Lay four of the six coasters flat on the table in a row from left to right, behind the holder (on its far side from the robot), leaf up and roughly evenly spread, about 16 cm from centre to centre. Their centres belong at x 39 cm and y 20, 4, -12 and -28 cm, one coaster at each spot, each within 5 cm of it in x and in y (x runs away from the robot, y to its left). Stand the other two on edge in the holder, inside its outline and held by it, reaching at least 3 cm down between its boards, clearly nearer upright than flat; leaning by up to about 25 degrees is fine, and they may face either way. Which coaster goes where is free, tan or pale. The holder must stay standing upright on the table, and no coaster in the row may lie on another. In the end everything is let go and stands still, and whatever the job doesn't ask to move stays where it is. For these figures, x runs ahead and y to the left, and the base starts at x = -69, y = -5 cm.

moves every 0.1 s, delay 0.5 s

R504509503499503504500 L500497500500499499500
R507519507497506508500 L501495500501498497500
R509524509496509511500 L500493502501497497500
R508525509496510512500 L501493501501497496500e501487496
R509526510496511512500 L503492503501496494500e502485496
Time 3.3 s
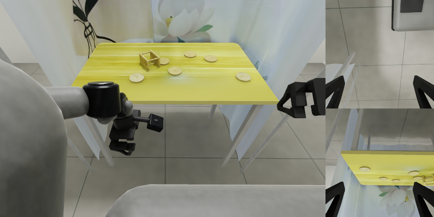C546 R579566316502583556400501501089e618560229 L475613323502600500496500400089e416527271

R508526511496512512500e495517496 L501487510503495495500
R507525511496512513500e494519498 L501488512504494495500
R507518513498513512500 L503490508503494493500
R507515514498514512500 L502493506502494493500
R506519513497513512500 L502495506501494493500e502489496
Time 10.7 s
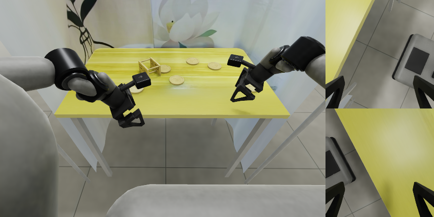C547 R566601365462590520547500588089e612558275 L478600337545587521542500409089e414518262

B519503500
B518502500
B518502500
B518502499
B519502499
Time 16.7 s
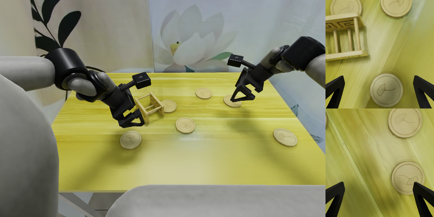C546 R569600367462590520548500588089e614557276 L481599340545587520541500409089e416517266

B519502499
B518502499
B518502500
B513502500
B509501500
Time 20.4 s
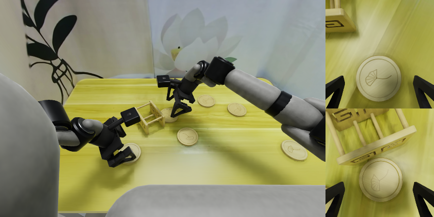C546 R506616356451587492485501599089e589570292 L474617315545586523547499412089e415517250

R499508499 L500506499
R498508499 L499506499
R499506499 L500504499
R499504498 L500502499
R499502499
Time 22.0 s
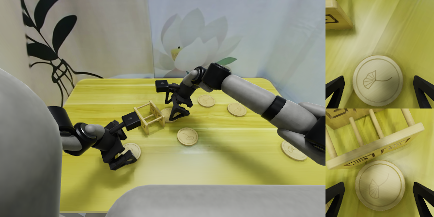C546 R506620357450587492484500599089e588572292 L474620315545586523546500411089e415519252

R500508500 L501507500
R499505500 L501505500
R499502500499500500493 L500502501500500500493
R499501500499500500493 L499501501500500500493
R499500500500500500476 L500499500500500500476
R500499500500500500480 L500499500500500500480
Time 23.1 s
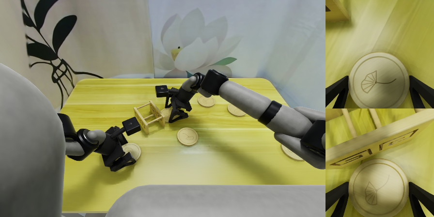C546 R506626357451587492483499599076e587574292 L473626315545586523546500411076e414522254

R500489502 L497493500
R502497500 L498499498
R502498499 L498500497
R502498499 L498500497
R501498499 L498500498
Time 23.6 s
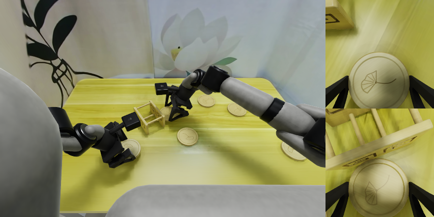C546 R505621356451587492482499598076e587573292 L473620316544586524546502411076e415519252

R501498500 L499500498
hold
hold
hold
hold
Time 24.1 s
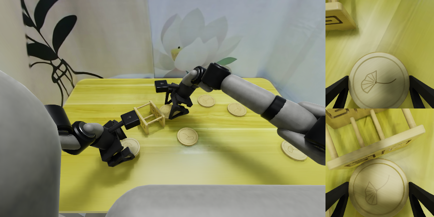C546 R505620356451587492483499598076e588572292 L473619316544586524546501411076e415518251

R498497510500502500490 L500487500
R496496521500504500490 L500474500
R495496529500507500490 L499464506
R494497530501509500490 L498462510
R494498530501510500490 L498462510
R495499520501506500490 L499475507
R496499520502506499490 L497481515
R496500526502509499490 L496480524
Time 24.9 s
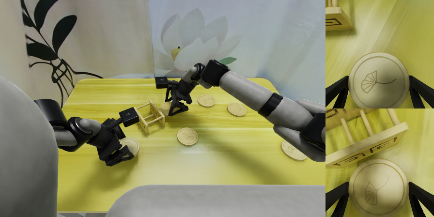C546 R505619361450586493487501599076e585571294 L473613314545587522546498411076e415515247

R496499531501512499490 L496476530
R495498519501507500490 L499485519
R494499518502505500490 L500498520
R496502524502507499490 L498505530
R496502528501509499490 L496507538e503507533
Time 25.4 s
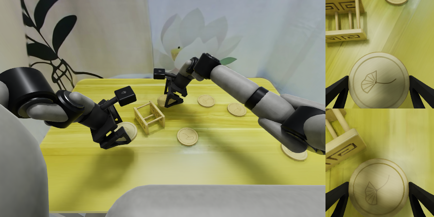C546 R503619374450586500503502600076e576571299 L472598321545587522547499412076e417510244

R494499517502505500490 L501506522e504503522
R494499513502503500490 L504503523
R496503514501503499490 L504502531
R496505517502503499490 L500505539
R495502512 L501508523
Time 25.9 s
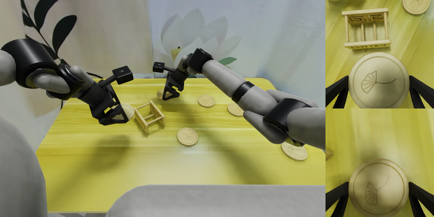C546 R503620384450587506517502599076e568569302 L469595334543587524547501412076e417512251

R496502507502501499490 L502507524
R498504506 L500506532
R499506506 L499508539
R499504504 L503507524
R499503503 L503507524
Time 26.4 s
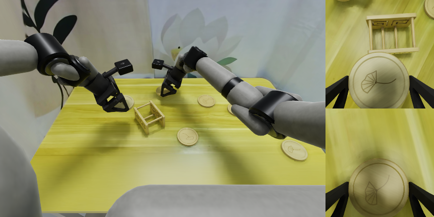C546 R501622391451587510524502597076e560567305 L467598347544587523548499412076e419515263

R499504502 L501507531
R499507501 L499508539
R500506502 L503507523
R500504502501500500515 L505508523
R500502502501500500515 L502508531
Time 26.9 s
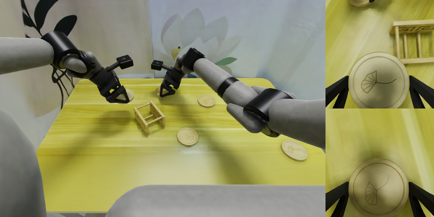C546 R500624393451587511525502597076e557566305 L466602361544587522547499412076e422522274

R500502501501499499511 L500510538
R499503501 L504508522
R500502501 L506514519
L503519525
L501525530
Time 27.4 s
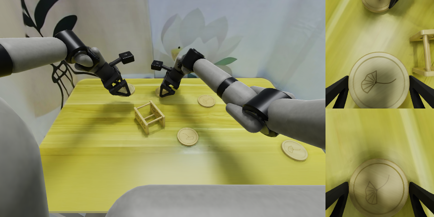C546 R500624393451586512525501597088e557566306 L463605377544587523548500412076e427529284

R500494499 L505530519
R502488498 L508532512
R512485492500501499500 L507527505
R522488484498502498500 L507520503
R530492481498502497500 L504511502
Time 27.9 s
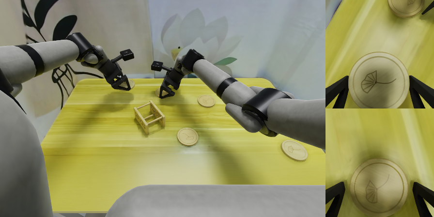C546 R501625393452587512525501597089e557566305 L461611389543587524548500412076e434536293

R534500478497502497500 L503507502
R532504478497502497500 L503504503
R532503478497502496500 L503503502500501500515
R531502476497501496500 L503501501500501500515
R532503477497501497500e528505485 L503499502501501500511e498504499
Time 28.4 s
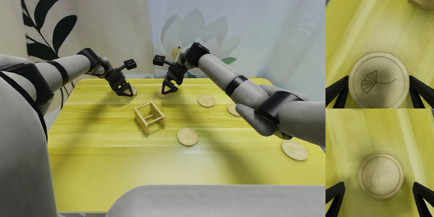C546 R506616390453587514525497597089e567567303 L462624393544587523547499412076e441545299

R534505477496502496500e527505484 L503499502e497504499
R534506477496503496500 L503502499
R534502480498503495500 L499502499
R533501479498503495500 L500494499
R533501477497502496500 L501487499
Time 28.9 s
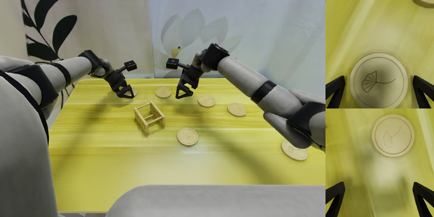C546 R521615379458590513526499596089e582569297 L462625394545586523547499412089e442546299

R532502477496502496500 L500483500
R533503477496503496500 L512481500502501498500
R532501477497503496500 L524482498502501497500
R532501477497503496500 L529486497502501497500
R532502477496502496500 L530490497502501497500
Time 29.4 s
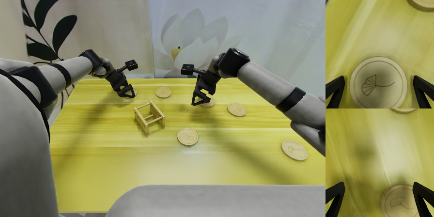C546 R536615369466593512529499596089e595568289 L463625393544587522546499411089e441546299

R532502476496502495500 L530493497503501497500
R532502476496503495500 L532496495503502497500
R530501477497503496500 L535495495502502496500
R531501478497503496500 L534496495502501496500
R530503477497503496500 L536496495503501496500
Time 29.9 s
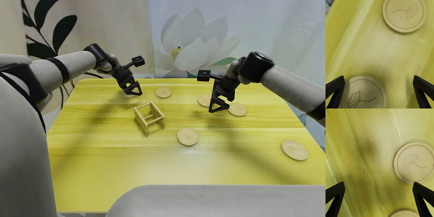C546 R552614359473596510533499594089e606564281 L475618391549584522543498410089e439544297

R520503484497502497500 L527498496502502497500
R521503483497502497500 L527498496501502496500
R526501480497502497500 L532496496502502495500
R532501478498502495500 L538496494502502495500
R531503476497502495500 L542495493503503494500
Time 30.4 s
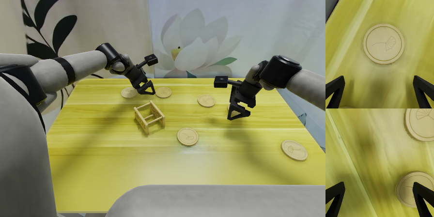C546 R567614349481598508536500593089e615557272 L491616388555580524540499409089e439544297

R529503475497501496500 L541495494503503494500e506513503
R531503476497502496500e509461482 L539496494502503495500
R532504475497502495500e505450485 L539495494502502495500
R534502476497502495500 L538493496503502495500
R534500478498501495500 L538493496503502495500
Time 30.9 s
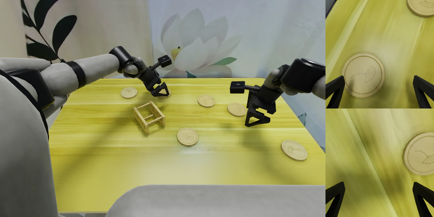C546 R578613342486599506540500592089e620550264 L504615386560576523537499407089e441547298

R534500477497502496500 L539496495503502495500
R536500477497503496500 L540495495503502495500
R535496483500502495500 L538495495503502496500
R530499485500502496500 L533499496502502496500
R524503487499502497500 L527502498502501497500
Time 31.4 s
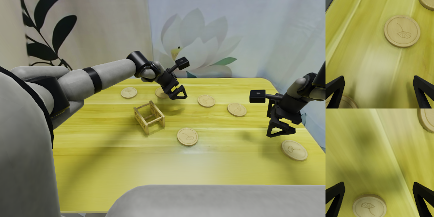C546 R594613331493600504541500591089e622529255 L524615381568571520531498405089e446552300

R520505490 L522504499
R516504492 L517503500
R512503493 L512500501502500499500
R506505497 L506503501
R503508499 L502505503e501509498
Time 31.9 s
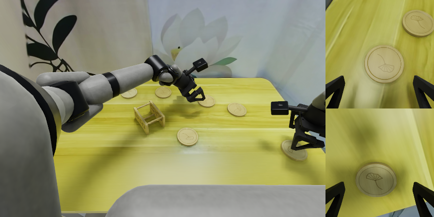C546 R608615320498600500544501590089e618513252 L542615378573565519527498404089e453556303

R503508499 L501506502
R502508498 L502504501
R502507499 L502501501
R503507499 L502500502
R502507498 L502501502
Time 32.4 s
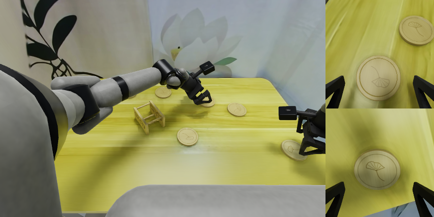C546 R612617318499600500544500590089e617511251 L546617377574565519526499404089e456559303

R503507499 L502501502
R502505499e503507498 L502499502
R503503498e502506497 L502497502
L502497502
R503496504 L502497502
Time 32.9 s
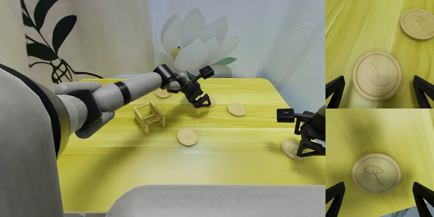C546 R612620318498600500544500590089e618513252 L546621377573565519527498404089e457561303

R504498501 L502496502
R503499500 L502496501
R502499500 L501497501
hold
hold
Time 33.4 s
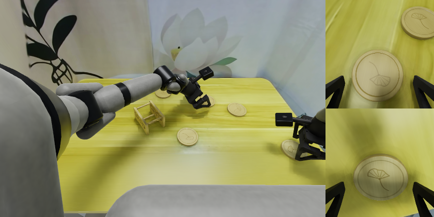C546 R611623317498600500544501590089e619515251 L546622377573565519527499404089e457562303

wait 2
L500504501
L501508501
L502509499
L501509499
L500507499
L500505499
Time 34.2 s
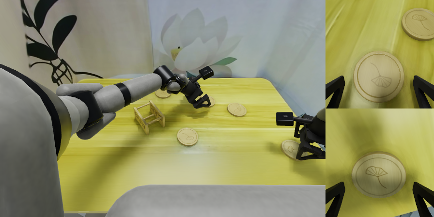C546 R612622317499600499544501590089e619515251 L547621378574565520527499404089e457562303

L501502499500501500493
L501501499500500500493
L501500499500500500474
L500500499500500500478
L499495500500500500487
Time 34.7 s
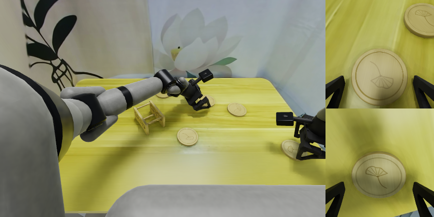C546 R612622317499600499544501590089e619515251 L547624378574564520527500404089e458564302

L498490501500500500487
L498476501500500500487
L497464502
L497473503
L497490503
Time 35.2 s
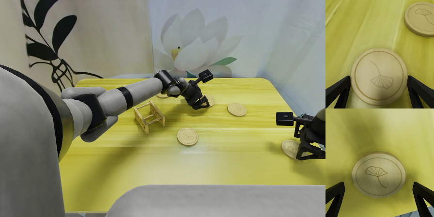C546 R612622317499600499544501590089e619515251 L547625378574564520527500404073e458563302

L496502500
L496503500
L496502499
L496502499
L496502501
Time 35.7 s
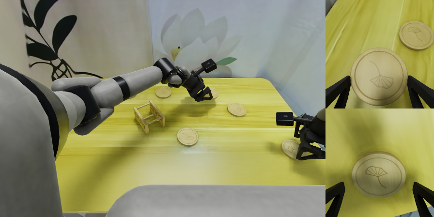C546 R612622317499600499544501590089e619515251 L548613379575563521525501403073e456559303

hold
hold
hold
R500504501 L490495494498499504490
R499508501500501499500 L480490489496498508490
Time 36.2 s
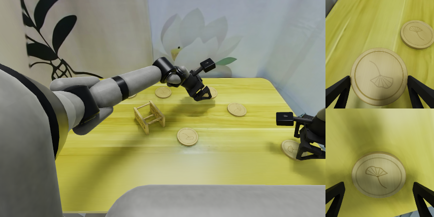C546 R612622317499600499544501590089e619515251 L547613379574564521526500404073e455558303

R499510500 L472485488496498512490
R498510499 L468483489495497515490
R499507499 L479487495497498511490
R500504500 L481490493497499511490
R500503501 L476491487494498515490
R500502501500500500493 L474488486493497517490
R501501501500500500493 L477484490494497517490
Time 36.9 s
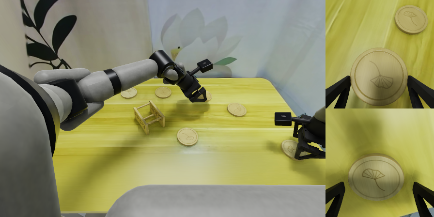C546 R612624318499600500545501589089e620517252 L537611373563576516531495405073e451552303

R501501500500500500476 L478485489493498516490
R500502499500500500480 L480487487492499516490
R499498499500500500491 L479488488492498517490
R498495498 L480486489493498517490
R498484499 L480486490494498517490
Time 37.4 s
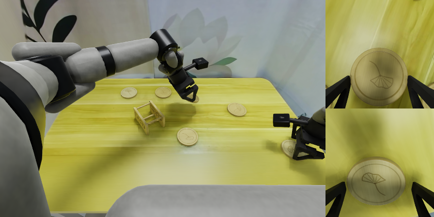C546 R612625318500600500545500589084e620518252 L525607368542590512537495407073e451541303

R497475500 L479486491494498517490
R498481501 L478486490494498517490
R499493501 L478485490494498517490
R497499499e501503496 L478484490493498517490e533469491
R496500499e501504495 L477483490494497517490e536471489
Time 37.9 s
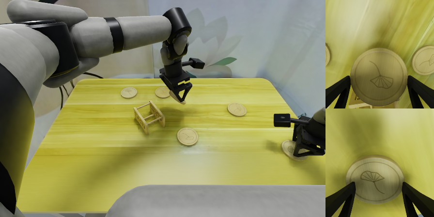C546 R612624318500600500545500589061e620518252 L512602360513599498543493410073e458528304

R497497504 L478481489494498516490
R501494506 L480483488494499514490
R502497502 L488489494497501509490
L489492495498501506490
L486495493497500506490
